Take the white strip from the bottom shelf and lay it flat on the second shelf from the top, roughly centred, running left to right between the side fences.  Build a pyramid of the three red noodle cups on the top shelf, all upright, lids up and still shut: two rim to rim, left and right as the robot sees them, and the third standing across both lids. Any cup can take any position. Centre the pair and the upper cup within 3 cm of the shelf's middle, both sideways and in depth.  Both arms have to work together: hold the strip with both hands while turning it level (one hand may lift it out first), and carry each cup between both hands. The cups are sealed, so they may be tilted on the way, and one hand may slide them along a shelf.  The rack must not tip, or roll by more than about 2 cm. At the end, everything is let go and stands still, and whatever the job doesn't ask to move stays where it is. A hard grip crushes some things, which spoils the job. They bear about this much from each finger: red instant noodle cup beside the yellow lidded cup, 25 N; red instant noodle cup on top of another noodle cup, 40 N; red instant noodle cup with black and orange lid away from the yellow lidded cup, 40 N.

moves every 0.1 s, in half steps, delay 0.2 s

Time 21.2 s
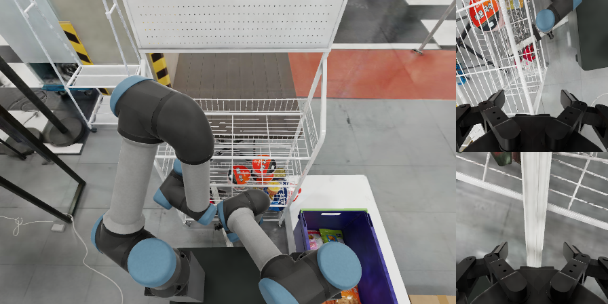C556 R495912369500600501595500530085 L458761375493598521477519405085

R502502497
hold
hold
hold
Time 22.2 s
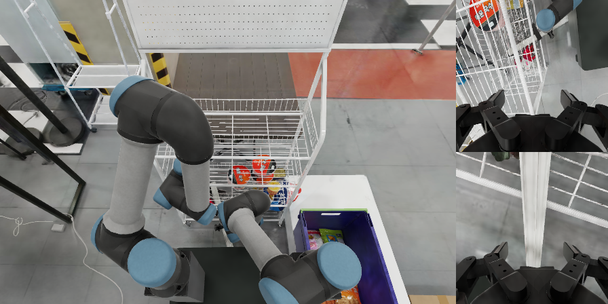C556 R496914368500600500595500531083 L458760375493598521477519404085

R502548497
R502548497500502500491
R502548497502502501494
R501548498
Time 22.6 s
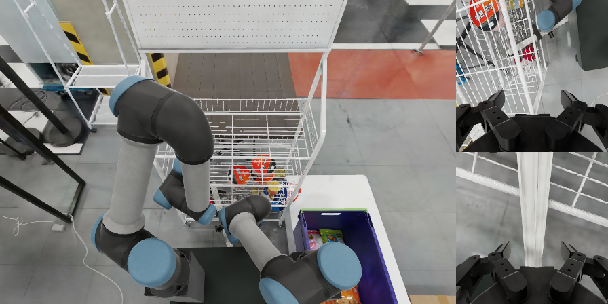C556 R496920367500600500595500530075 L458760375493598521477519404085

R501548498502502501491
R500548500500502500494
R500538500
R500534500500500500489
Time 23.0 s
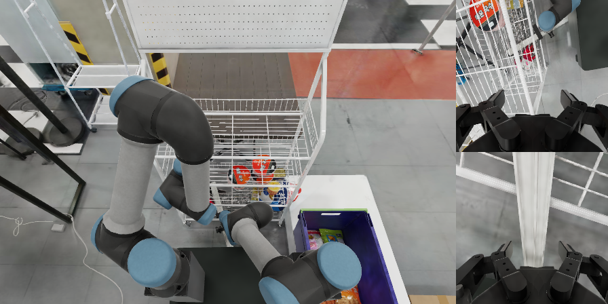C556 R497926367500600501595500530071 L458760375493598521477519404085

R500530500500500500491
R500522500500500500460
R500514500500500500460
R500506500500500500460
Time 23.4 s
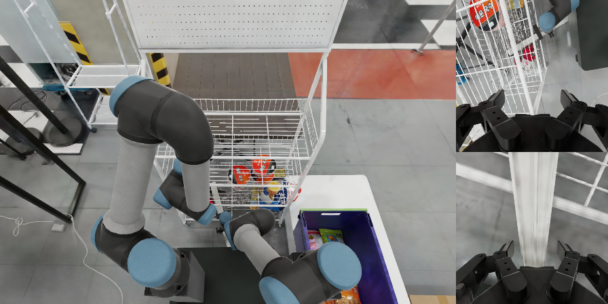C556 R497929367500600501596500530065 L458760375493598521477519404085

R500502500500500500460
R500498500500500500460
R500498500500500500462
R508478503502488497462
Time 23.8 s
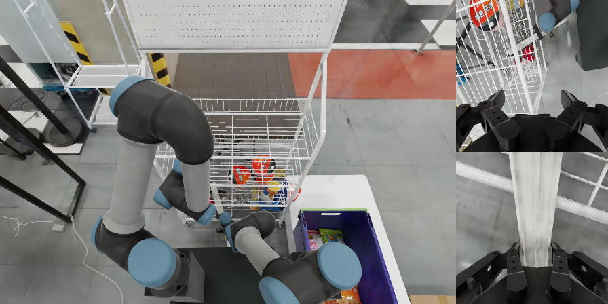C556 R497930367500600501596500530038 L458760375493598521477519404085

R516458509505476494462
R526446509507462490490
R533440510510452490490
R539444505511444488490
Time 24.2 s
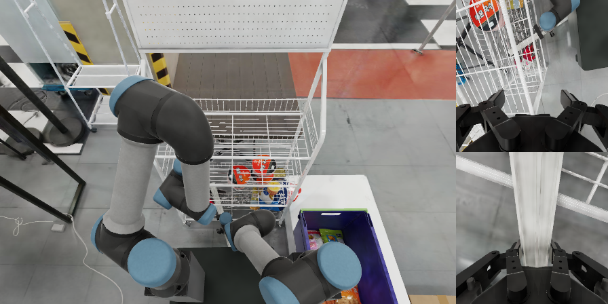C556 R498928366501600501594498535038 L458760375493598521477519404085

R540446500513440487490
R540450493515438487490
R540452488515436487490
R538452484515436487490
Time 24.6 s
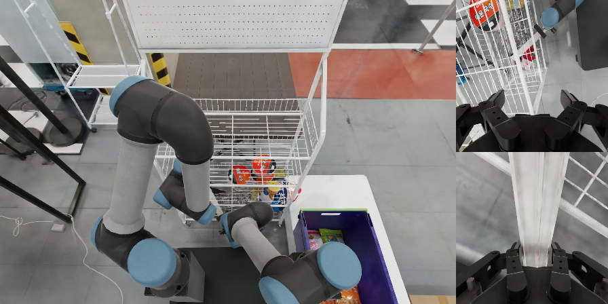C556 R502923366505600505585493553038 L458760375493598521477519404085

R536452480515436487490
R533446477515436487490
R531440476515436487490
R529420475516436489490
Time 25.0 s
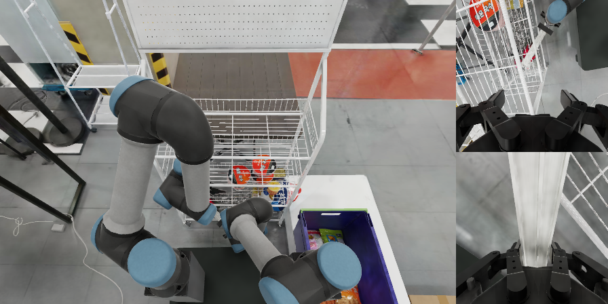C556 R508917363508599514565484575038 L458760375493598521477519404085

R527400475516436489490
R521368483515444494490
R516342489512452497490
R510322500507464500490
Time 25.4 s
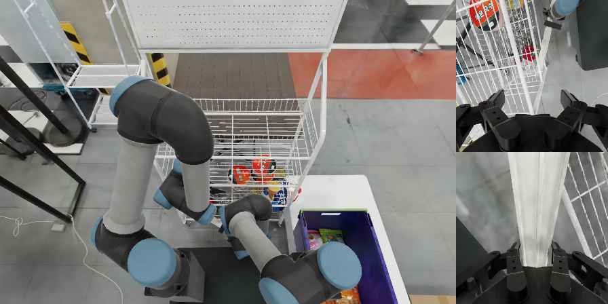C556 R512908359508597521542477588038 L458760375493598521477519404085

R505356504504476501490
R503350510502484501490
R502344511499488502490
R499328514496492502490
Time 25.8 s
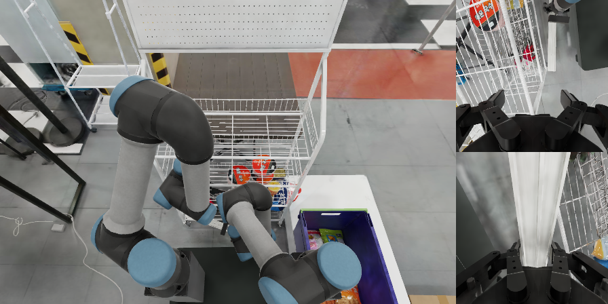C556 R514890358505597525529475592038 L458760375493598521477519404085

R499314514494494501490
R497352513
R497350513496496499490
R499344514496498499490
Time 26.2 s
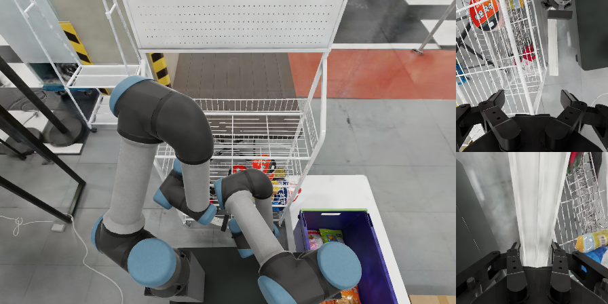C556 R514871359504597523526477594038 L458760375493598521477519404085

R502330517494498501490
R508316519496498502490
R508354516
R511350516498498503490
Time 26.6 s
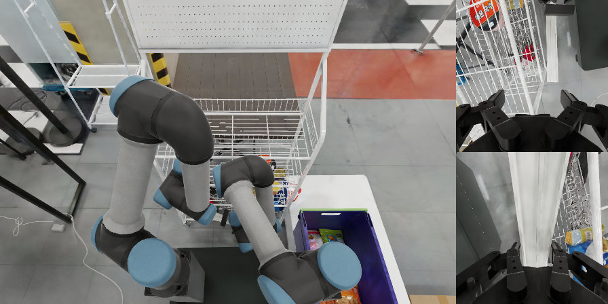C556 R514856360504598521525479594038 L458760375493598521477519404085

R514346518498498503490
R517332523498496503490
R522318527
R519356522
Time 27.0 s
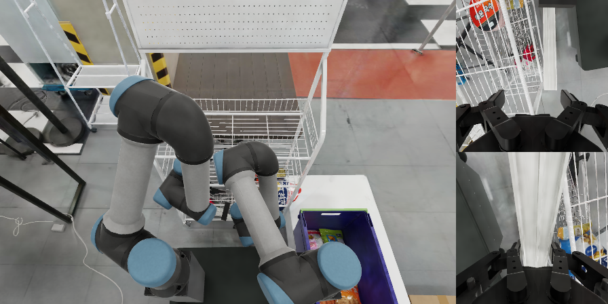C556 R516835362503598519525481595038 L458760375493598521477519404085

R520354523
R523350525498498499490
R527336531500500497490
R521366526
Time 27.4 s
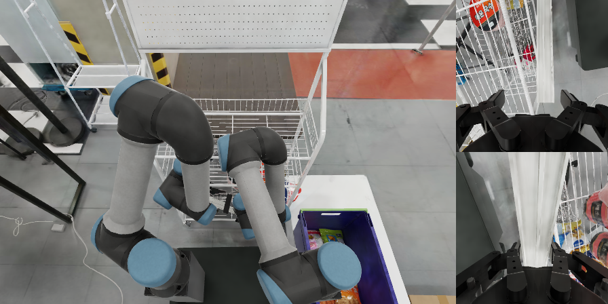C556 R518817364502598518524482595038 L458760375493598521477519404085

R515404519
R509442512
R505468506
R502482504
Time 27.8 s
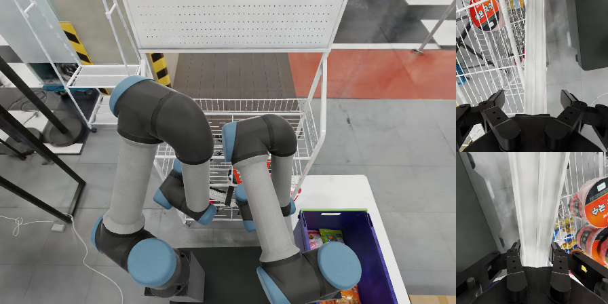C556 R520803367503598518523482596038 L458760375493598521477519404085

R500488503
R500492503
R500496503
hold
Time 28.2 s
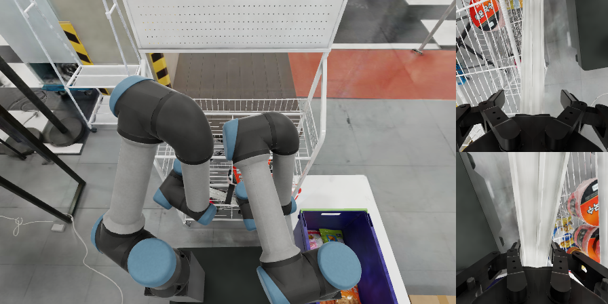C556 R521800367503598518523482596038 L458760375493598521477519404085

hold
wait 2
L510504500503498510491
L518510499505496519491
L516520502505496519482
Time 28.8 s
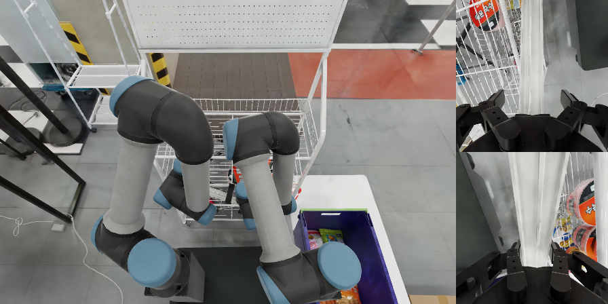C556 R521800368503598518523482595038 L458760375493598521477519404085

L511530506503496515482
L505530506503498510488
L501532508502498504484
L498532509502500501490
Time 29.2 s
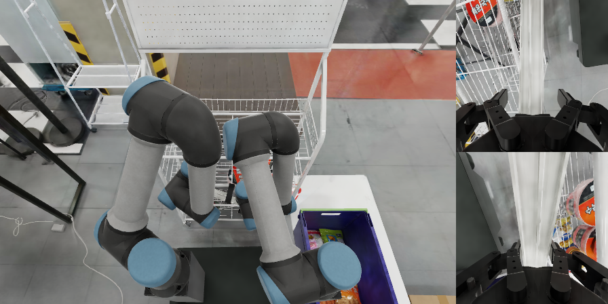C556 R521800368503598518523481595038 L460763375486597522477519404073

L500524507500500500460
L501516506500500500460
L499508504500500500460
L500502503500500500460
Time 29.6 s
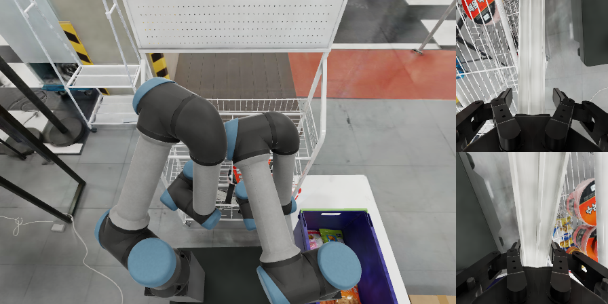C556 R521800368503598518523482595038 L460766376485596522477519404060

L500498503500500500460
L502498501500500500462
R506456512503498490490 L500470510504498491462
R513410525506498482490 L498444519506498482462
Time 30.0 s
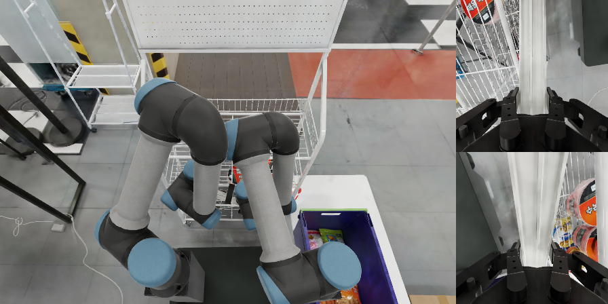C556 R521800368503598518523482595038 L459767376484596522477518404038

R515402529509498479490 L496442522509498479490
R515406529509498479490 L495448524509498479490
R512422527507500480490 L494462521510500480490
R509436524508500483490 L494472518509500482490
